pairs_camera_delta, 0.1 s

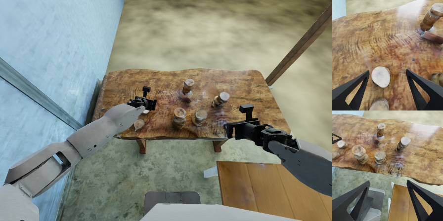R 317 67 630, -10 -14 98, 99 -15 8, 89. L -120 -55 899, 15 -17 97, 97 22 -11, 89. Head 0 58. Camera 849, 0 -53 -85

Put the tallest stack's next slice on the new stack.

R: position x=-1 y=+2 z=+0 rotation rx=-0.2 ry=-0.1 rz=+0.0 | L: position x=+39 y=+8 z=-15 rotation rx=-0.6 ry=-0.4 rz=-2.3 grip=+1
